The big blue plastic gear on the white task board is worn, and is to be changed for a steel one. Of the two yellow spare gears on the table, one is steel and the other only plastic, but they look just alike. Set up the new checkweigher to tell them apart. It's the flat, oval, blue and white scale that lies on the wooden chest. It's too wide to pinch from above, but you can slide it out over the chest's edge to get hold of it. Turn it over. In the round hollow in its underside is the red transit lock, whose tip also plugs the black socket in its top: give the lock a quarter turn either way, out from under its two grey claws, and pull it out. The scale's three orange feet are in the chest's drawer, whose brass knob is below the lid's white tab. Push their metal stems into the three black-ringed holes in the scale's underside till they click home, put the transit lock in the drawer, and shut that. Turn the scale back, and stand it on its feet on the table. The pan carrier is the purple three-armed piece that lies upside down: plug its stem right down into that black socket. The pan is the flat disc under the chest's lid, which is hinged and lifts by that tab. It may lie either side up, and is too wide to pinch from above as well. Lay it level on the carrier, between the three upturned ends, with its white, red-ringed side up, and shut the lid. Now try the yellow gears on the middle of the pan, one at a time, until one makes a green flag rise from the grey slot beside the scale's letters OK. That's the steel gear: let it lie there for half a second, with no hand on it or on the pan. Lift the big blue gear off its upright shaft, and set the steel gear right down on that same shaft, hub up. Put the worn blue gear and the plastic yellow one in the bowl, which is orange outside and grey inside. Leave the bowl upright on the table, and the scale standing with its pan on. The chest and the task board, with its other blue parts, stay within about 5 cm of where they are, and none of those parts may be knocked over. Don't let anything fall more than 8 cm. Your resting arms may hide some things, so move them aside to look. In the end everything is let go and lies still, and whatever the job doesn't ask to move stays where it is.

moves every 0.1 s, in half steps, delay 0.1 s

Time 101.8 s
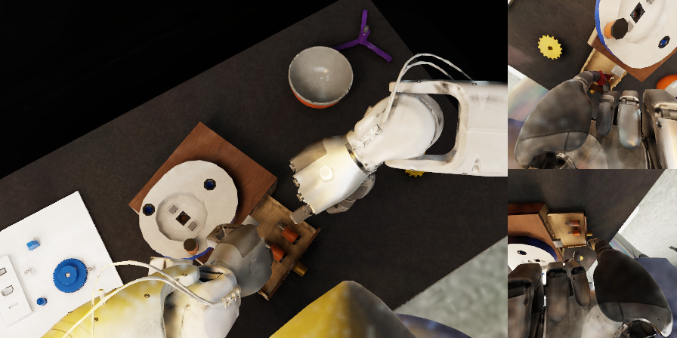C573 R524697290500600493599500510027e620626289 L493708273476593528575500566015e433606217

R503500510508492499500 L509526502500502500490
R506504509508492499500 L506526502
R507504508507494500500 L509528502502502501490
R504502508507494500500 L509526502
R504502508507492498500e490476503 L507526500502502501490
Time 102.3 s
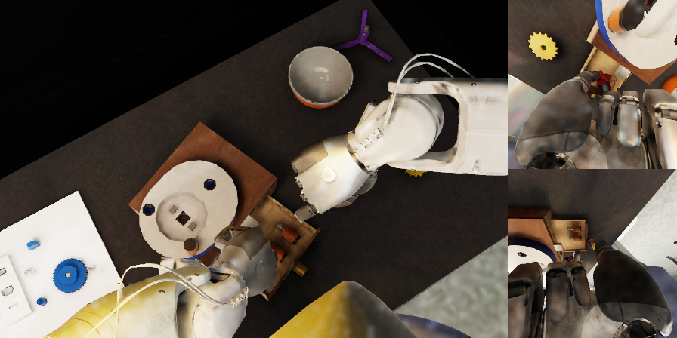C573 R525698293502600500599498517027e619623290 L494715273475593529576500565015e435610221

R506502509508492496500e486470505 L506528499
R504502511511492498500 L504528501
R504504511510490500500 L503526502
R506502509508492499500 L503526500
R506502509507494498500e486468502 L503524500
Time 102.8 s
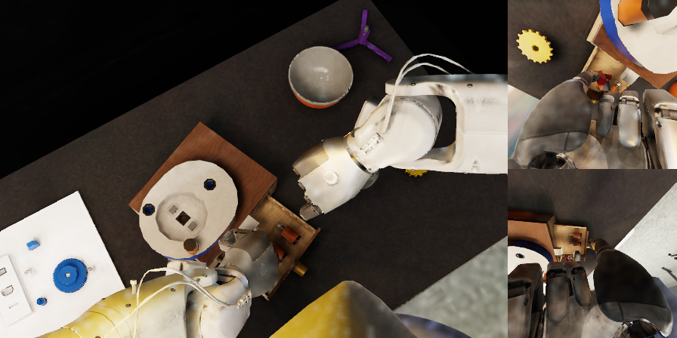C573 R527699295504600509597494524027e617619290 L495722274475592529576500564015e436615224

R504504508507494498500e482460504 L503520500e515502516
R501500508506494499500 L503514500e516496515
R504502508506492499500 L502512501
R506504509508492499500 L500516500
R506502509510492497500e482464501 L501514498
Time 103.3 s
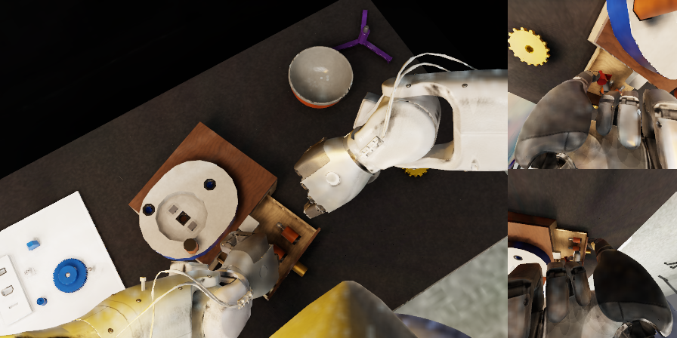C573 R528700297505599516595490530027e614614290 L496727274475592529576500564015e439617227

R504502508508492499500e477456500 L501512498
R503500510507494500500 L502512501
R504502508506494499500 L502510501e512500511
R502502507506494499500e480470500 L500510500e513498510
R502502504e474462498 L502506501
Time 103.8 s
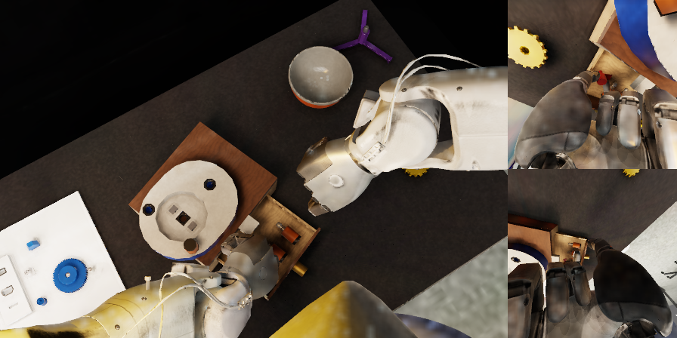C573 R530700300505597523593487535027e612608290 L496730274475592529576500564015e440619229

R502500504504496498500
R502500504504496498500
R502502504506496499500
R504502505506496499500e471464495
R502502507506496499500e461454495
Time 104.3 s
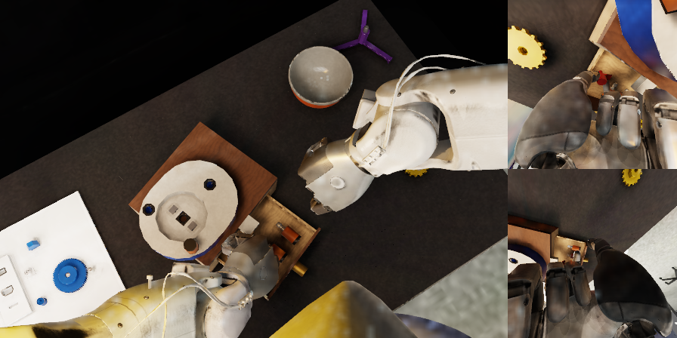C573 R531701301506596527591484538027e608602290 L496731274475592529577500564015e441619229

R502500507506494499500
R502502504504494498500
R502502504504496498500e469472494
R504502505504496498500e463464492
R502500507506494499500
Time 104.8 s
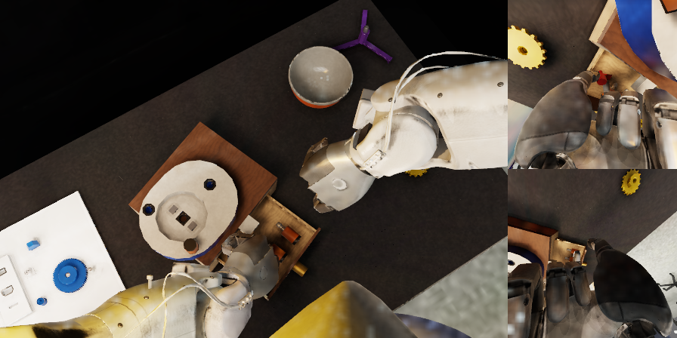C573 R532702303506595532589480541027e600594289 L496731274475592529576500564015e441619229

R501502506504496501500
Re472478494
Re472478494
hold
hold
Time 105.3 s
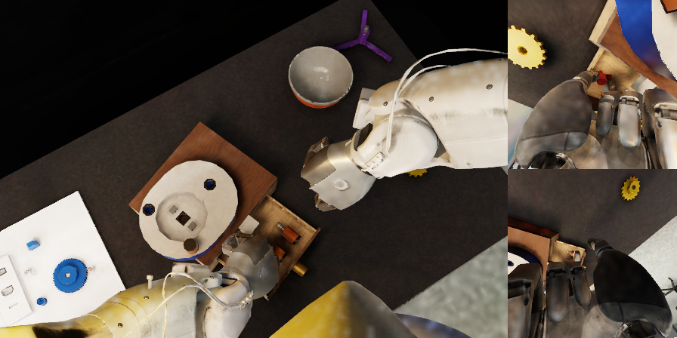C573 R532702304506594534588479542027e595590288 L496731274475592529577500564015e441619229

hold
L500500500500500500516
L497500500498500499516
L497500500498500499512
hold
L500474500
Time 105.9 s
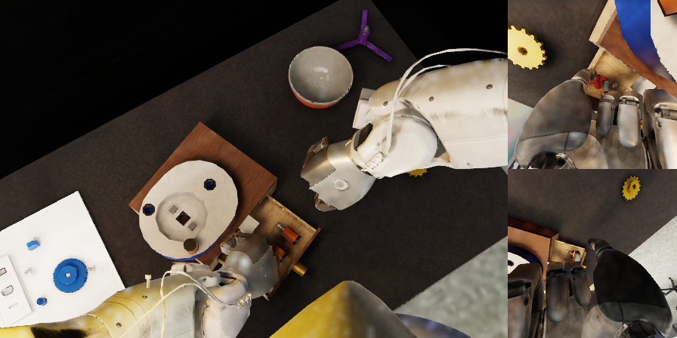C573 R532702303505594534588479542027e595590288 L496731274476593529576500564026e440618229

L500450500
L499442502
L499442502
L497468500
L497494500
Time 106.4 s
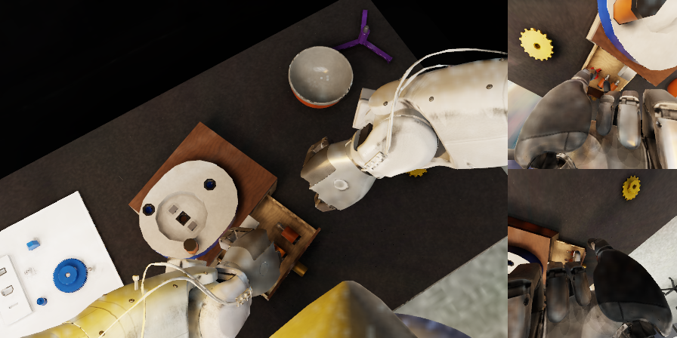C573 R532702303505594534588480542027e595590288 L496718274476593529576500564026e439611225

hold
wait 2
L507502500500500497500e497508500
L528508503501498488500e487534498
L548514506501494478500e474566491
L556518509502488471500e469590481
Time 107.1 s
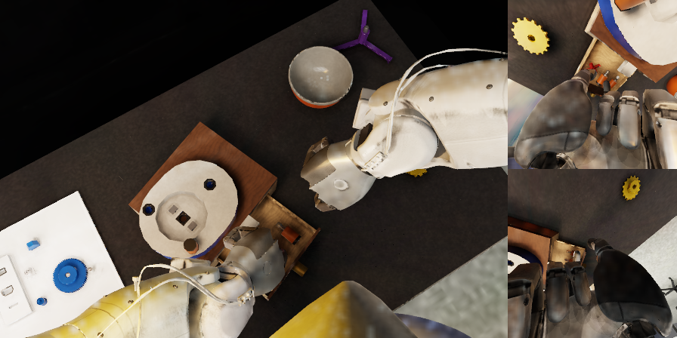C573 R532702303505594534588480542027e595590288 L500719274482594529576495565026e437615224

L547522511501484468500e469600471
L533524513500480470500e472600464
L517524510501478476500e480588460
L502522507500482483500e485568464
L496516505500488490500e491540476
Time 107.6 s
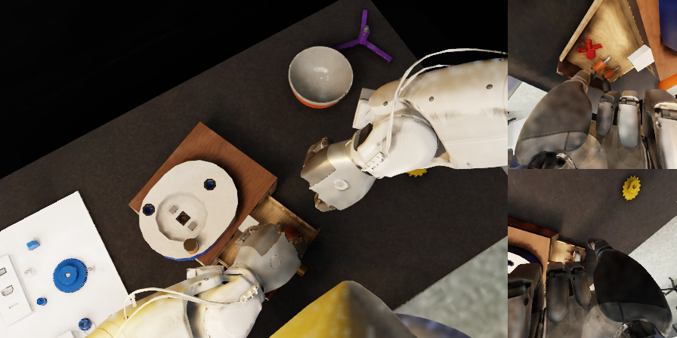C573 R532702303505594534588480542027e595590288 L509725277501596529560476576026e430638217

L497506500500496497500e497514490
hold
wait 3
L502502501
L502506501
L500508500500498497500
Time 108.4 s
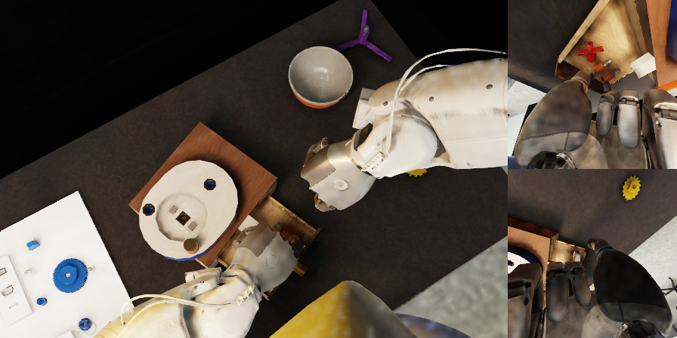C573 R532702303505594534588480542027e595590288 L509727278503596529557475578026e429643214

L500506500e506486515
L500506500e508482519
L502506504
L502506501
L502504501
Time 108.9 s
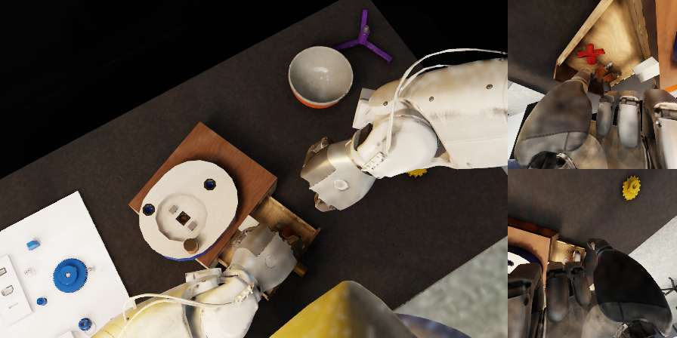C573 R532702303505594534588480542027e595590288 L509728278504596529556474579026e431641217

L502506501
L501508498e508492513
L500506500e508490513
L500504503
L502504501
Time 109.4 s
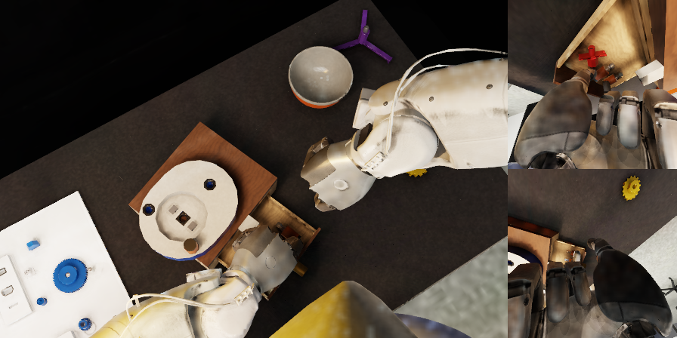C573 R532702303505594534588480542027e595590288 L509730278504596529556474579026e432641218

L503504500
L502506501
L502508501
L503506500
L503504500e507494510
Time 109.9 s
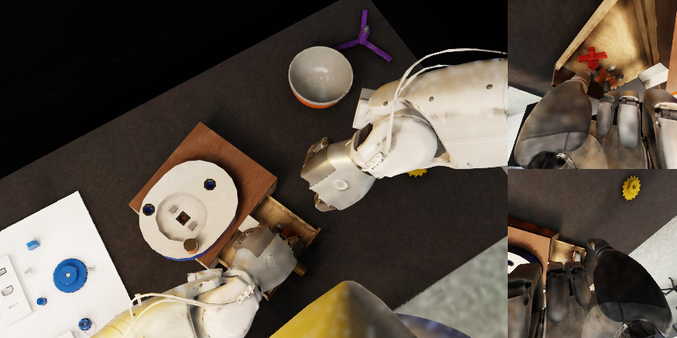C573 R532702303505594534588480542027e595590288 L509732278504596529556474579026e432642219

L502506501e509494512
L503504502
L502504501
L502506501
L503506500
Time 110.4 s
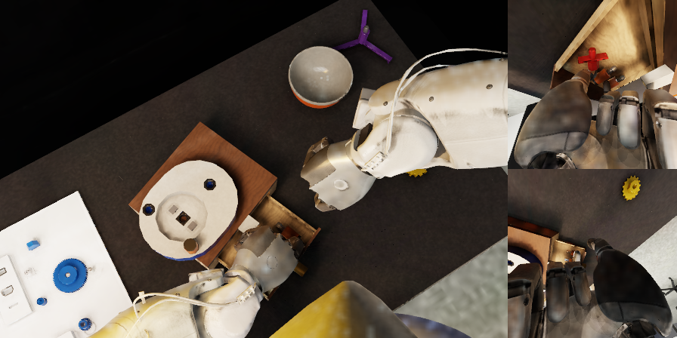C573 R532702303505594534588480542027e595590288 L510733278504596529556474579026e433641220

hold
hold
hold
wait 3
L500500500500500500473
L500500500500500500473
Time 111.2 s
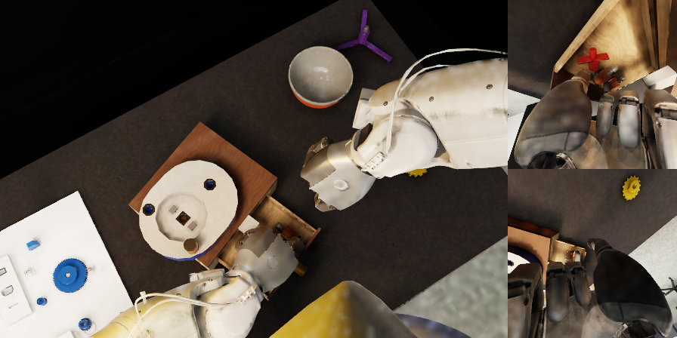C573 R532702303505594534588480542027e595590288 L510733278504596529556474579022e434641220

L500500500500500500484
L500500500500500500484
L498484499500500500484
L494466498
L494452501
L497444500
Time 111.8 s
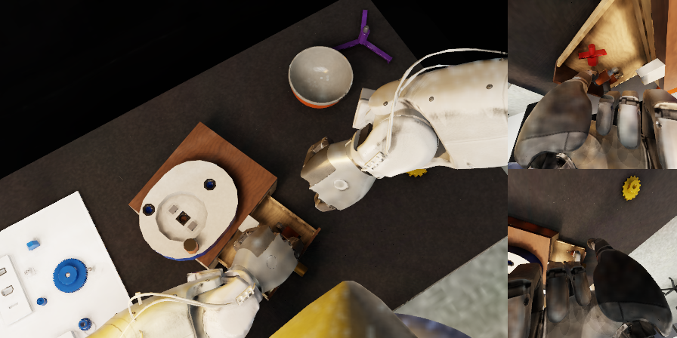C573 R532702303505594534588480542027e595590288 L509728278504596529556474578018e432638219

L498430499
L497420500
L499454502
L499490502
hold
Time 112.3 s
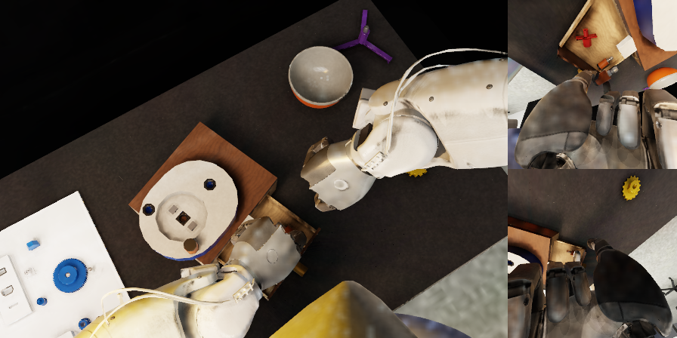C573 R532702303505594534588480542027e595590288 L509714278504596529556474578018e428629216

hold
L484482505500492487490
L467464507498486473490
L460462510499482469490
L459464511500482467490
L460468510498482466490
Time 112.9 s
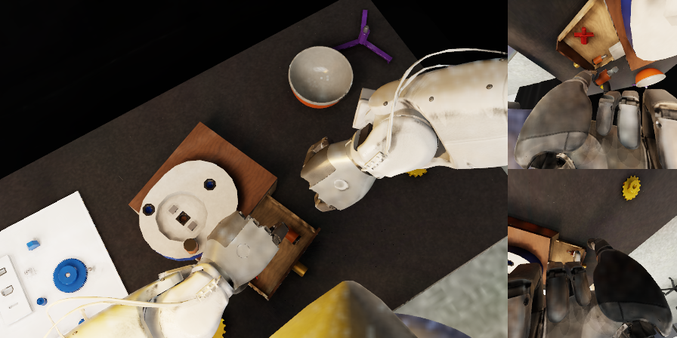C573 R532702303505594534588480542027e595590288 L502707280519594529542466584018e423630207

L460468510497482468490
L462472511499482469490
L462474511499482469490
L467480507499486474490
L472486507500488480490
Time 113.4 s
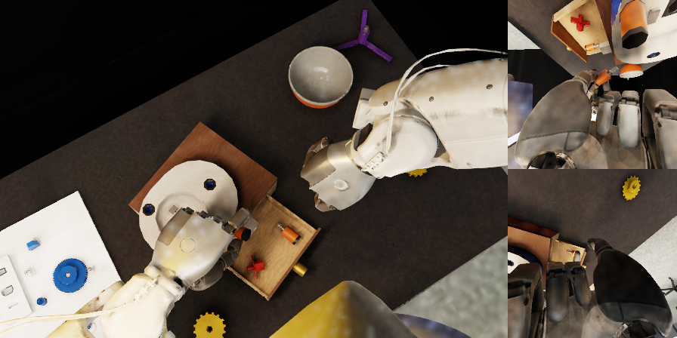C573 R532702303505594534588480542027e595590288 L492699282541585532516458589018e418632195

L475488506498488479490
L485492504498492486490
L485492504500492487490
L478488506499490482490
L475490506500490480490
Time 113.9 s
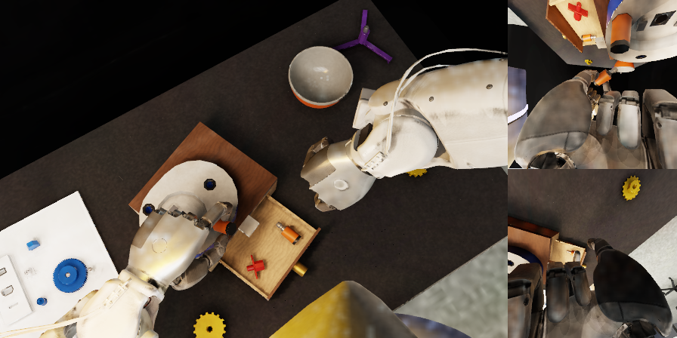C573 R532702303505594534588480542027e595590288 L486696284551578536501458591018e417634190

L485494504500494487490
L485494504500492487490
L478492506499488482490
L474492508498488479490
L485494504500494487490
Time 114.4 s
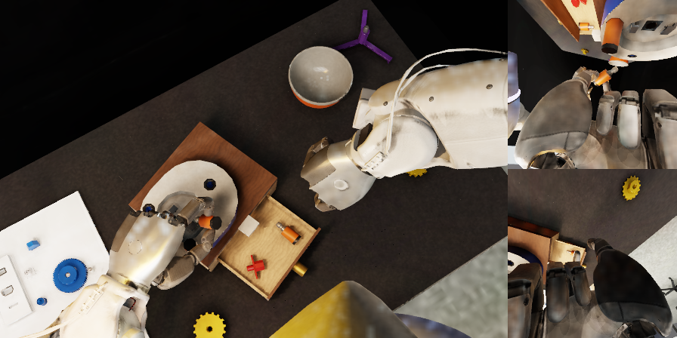C573 R532702303505594534588480542027e595590288 L481694285560569540486460590018e417636186

L485494504500494487490
L478492506499490482490
L475494506500488480490
L474494508498488479490
L472496507498488479490
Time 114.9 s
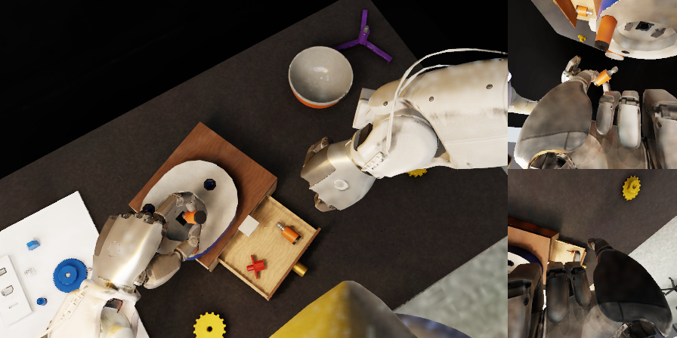C573 R532702303505594534588480542027e595590288 L475692287567559545472464589018e417638184

L474496505498488479490
L475496506498488479490
L474498508498488479490
L475498506500488480490
L475498506500488480490
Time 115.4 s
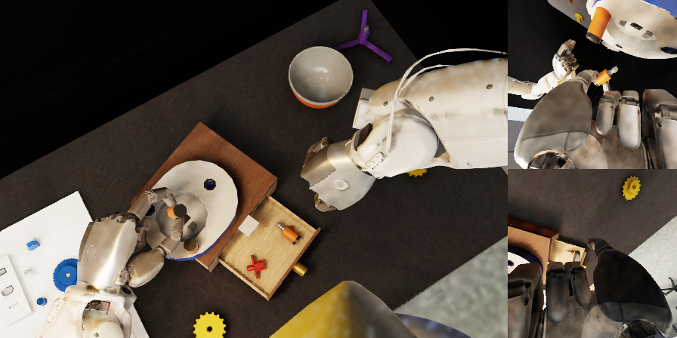C573 R532702303505594534588480542027e595590288 L468691289572545552455473585018e417642182

L474500505500488477490
L475502506498488479490
L475504506498488479490
L475504506498488479490
L476504505499490482490
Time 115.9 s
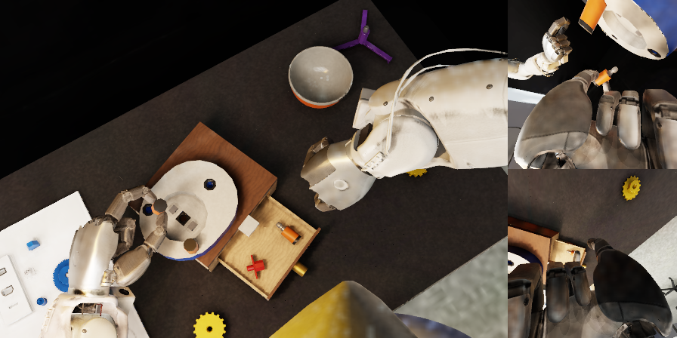C573 R532702303505594534588480542027e595590288 L461691290573531560441484579018e418646180

L488502503500494490490e506520489
L490506503500494490490e507522490
L485510504498492486490
L486510505500494487490
L488510503500494490490
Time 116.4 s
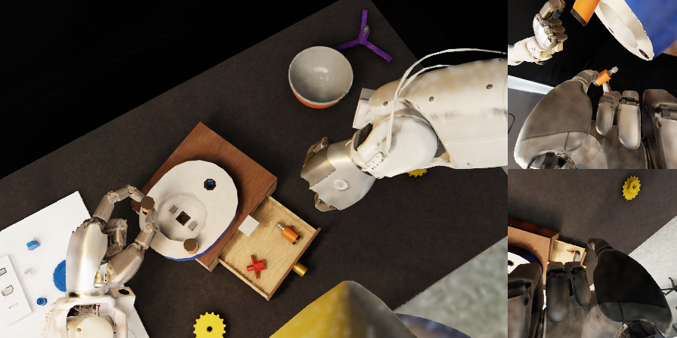C573 R532702303505594534588480542027e595590288 L457693292572522566434493575018e419650178

L490508503499496492490
L493510502499496494490
L496512502499498494490e508520493
L497510500e507522490
L497510500500498497490
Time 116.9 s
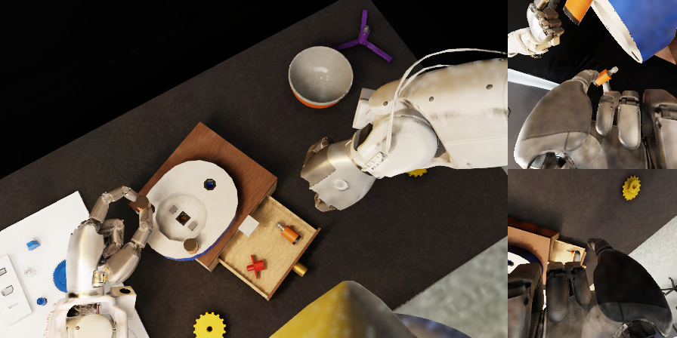C573 R532702303505594534588480542027e595590288 L455695292571518568432497573018e421654178

L497508500
L497508500
L497508500500498497490
L499506502
L497506500
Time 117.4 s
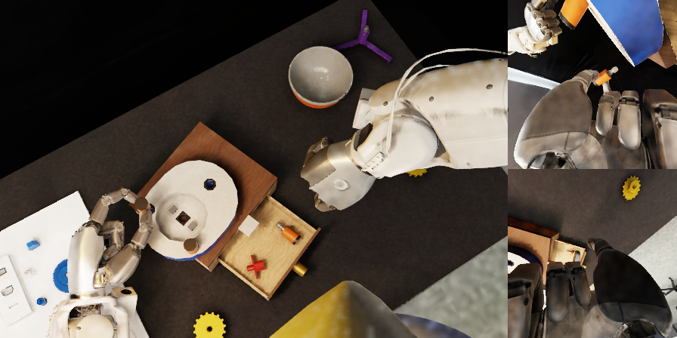C573 R532702303505594534588480542027e595590288 L454698292571517569431499572018e422656178

L497506500500500497490e507518490
L499506502e510520490
L498510499500498497490
L498508499
L499506502
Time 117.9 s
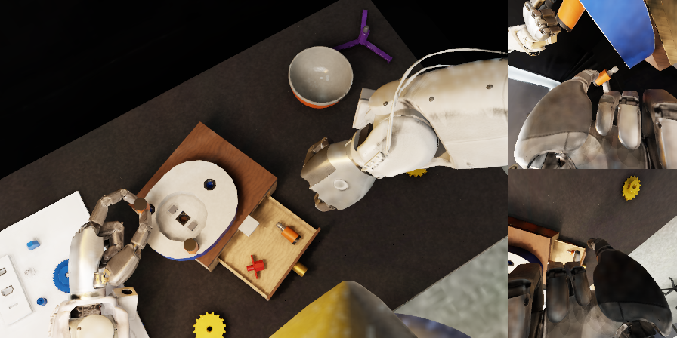C573 R532702303505594534588480542027e595590288 L453699292571515569430500571018e423659177

L499506502500498497490
L497506500
hold
Le505510494
Le505510494
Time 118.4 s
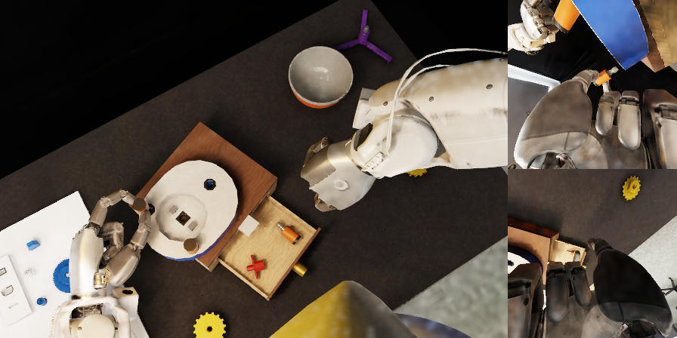C573 R532702303505594534588480542027e595590288 L453700293570514570429501571018e423660177

hold
hold
hold
L503504502497500498490
L504508505494500495490
L502508507492500494490
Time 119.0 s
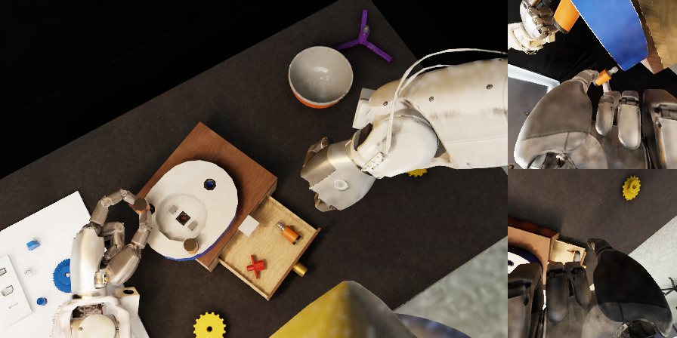C573 R532702303505594534588480542027e595590288 L453701293570515570429503571018e424661176

L501508506492500494490
L500508503
L500510500
L501510498
L502508501e509514494
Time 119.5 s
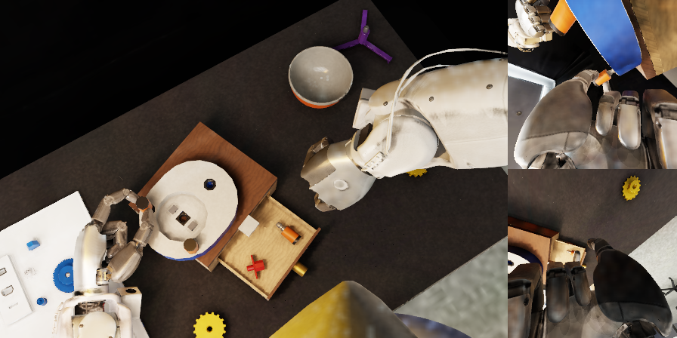C573 R532702303505594534588480542027e595590288 L453704294571515569430508570018e424662177

L502504501e508514493
L500506500
L500508500
L500506500
L500504500
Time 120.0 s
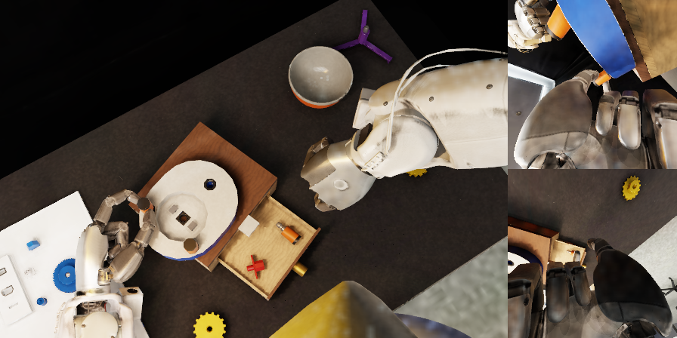C573 R532702303505594534588480542027e595590288 L453705294571515569430508570018e426664177

L500506500
L500506500
L501506498
L501508498e508514493
L500506500e509514492
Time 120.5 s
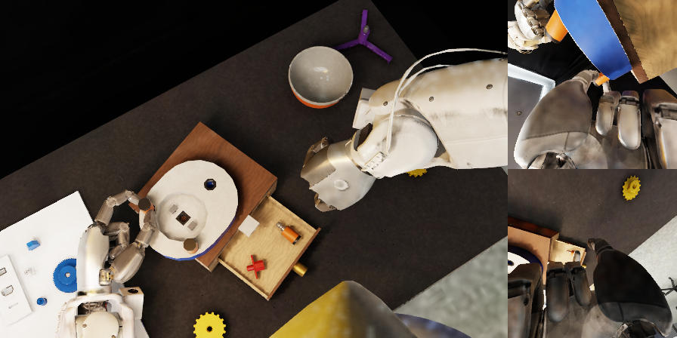C573 R532702303505594534588480542027e595590288 L453707294571515569430508571018e426665177

L500506500
L500506500
L500504500
L500506500
L498510499
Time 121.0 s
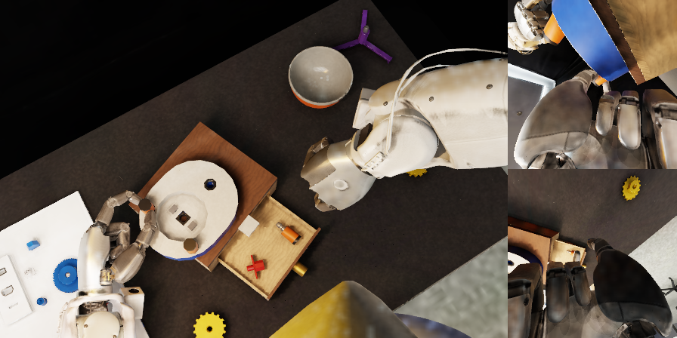C573 R532702303505594534588480542027e595590288 L453707294571515569430508571018e428667176

L500510497
L500508497
L500500500500500500490
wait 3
R493504492503496500500 L500502500500500500518
R486510485 L500502500500500500518
R483514482502496501500 L500502500500500500515
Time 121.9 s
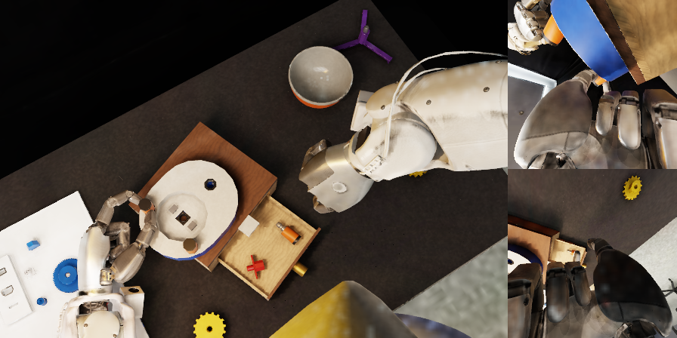C573 R531702302505593535588479543027e594590288 L453708294571514569430507571024e428667177

R483514482502494501500e459490501
R483514482503494500500e451486498
R483514482503496500500
R486512485503496500500
R486512485 L500498500e507510490
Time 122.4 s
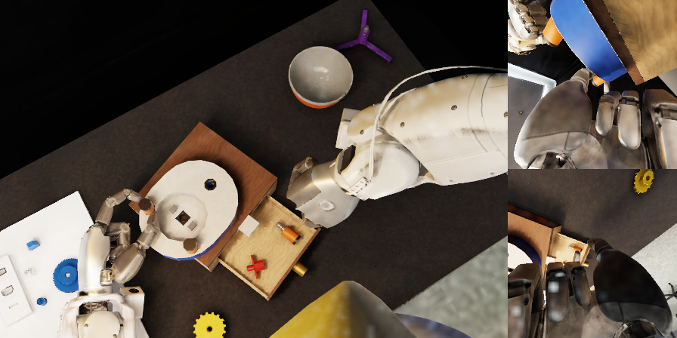C573 R526706298503593537586479547027e585589289 L453708294571514569430507571032e428667177

R485514484503496500500e460494497 L500496500e507510490
R485514484504496501500e452490494
R483514482503494502500
R483516482
R485516484503496500500 L500498500
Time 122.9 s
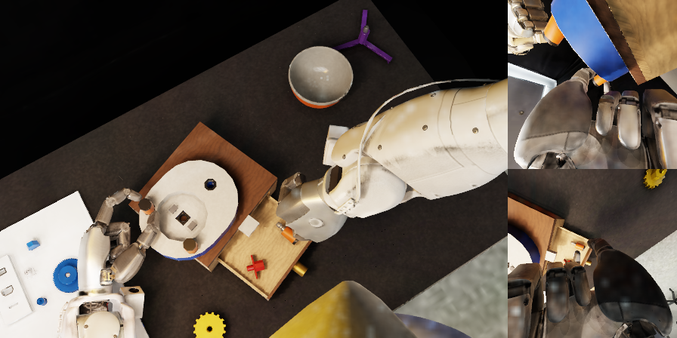C573 R522709294500592540584478549027e577589289 L454707294571514569430507571032e429668176

R490512487e460494493
R491514488502496501500e454494491 L498488499
R488518489 L497478498
R487522488503496500500 L494476498e498496483
R487522488 L494476498e498496483
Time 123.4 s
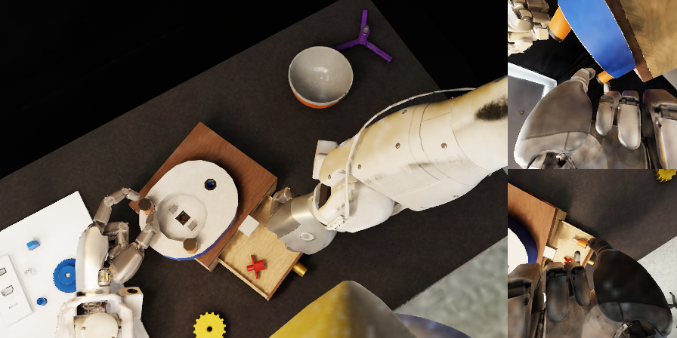C573 R519714290498591542583478552027e568590288 L453704294571514569430507571032e428667174

R488522486503496500500e458506493 L495478496
R488518489e456502489 L497478498
R493522492 L497478498498500499500
R496526495500498500500 L497478498
R498528496 L498478496500498497500
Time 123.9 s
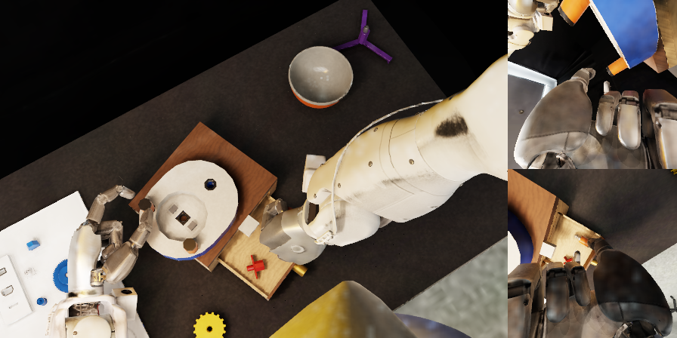C573 R516719287497590543582477553027e560593288 L453698293571514569430508571032e426665171

R498528499 L498478496498498496500
R498528499e473518499 L495480496
R498528496e471518498 L495480496498498499500
R498518496 L498488499
R500504500 L498484496498498493523
